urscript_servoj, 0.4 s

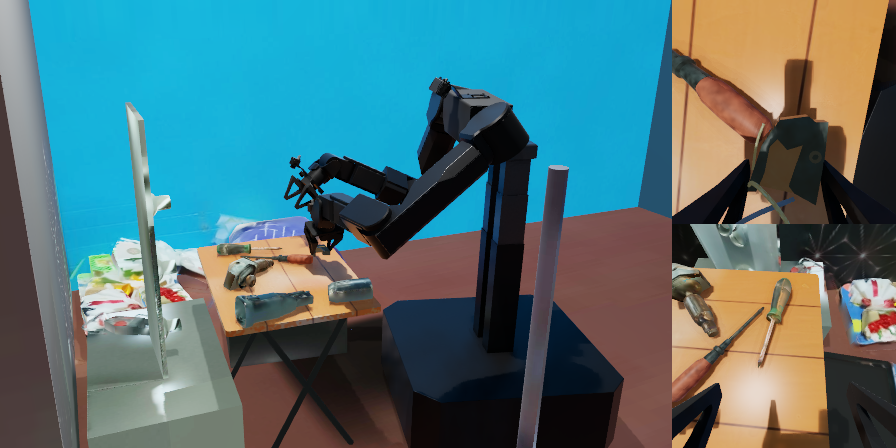R joints -13 20 -2 -102 -28 13 66, 484 -270 148, 74 22 -64, 28 -96 0, 99. L joints 53 -12 -80 82 54 -2 -66, 415 -79 56, 12 -32 -94, -94 -33 0, 54. Camera 591 1778 817, -11 -93 -34, -99 12 0
servoj([-0.2301, 0.3535, -0.0433, -1.7822, -0.4826, 0.2351, 1.1520]) # right
rq_move(3) # right
servoj([0.9187, -0.2088, -1.4025, 1.4381, 0.9355, -0.0268, -1.1537]) # left
rq_move(118) # left

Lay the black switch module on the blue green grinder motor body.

servoj([0.9099, -0.3162, -1.3469, 1.4960, 0.9520, 0.0679, -1.1733]) # left
rq_move(223) # left
